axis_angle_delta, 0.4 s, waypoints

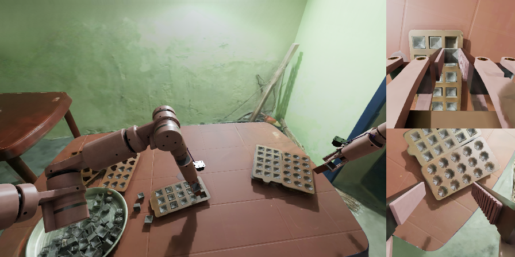R 500 -442 140, 32 26 -91, 64 -77 1, 69. L 457 -7 67, 9 -24 -97, -93 -36 0, 22. Base. Camera 53 2 618, 81 0 -58, 0 -100 0

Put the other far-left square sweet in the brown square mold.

right position: 0.0 0.0 0.0; gripper: 6.9
left position: 0.0 -0.3 -0.3; rotation: -0.04 0.89 0.46 0.1; gripper: 1.4
base: 0.0 0.0 0.0
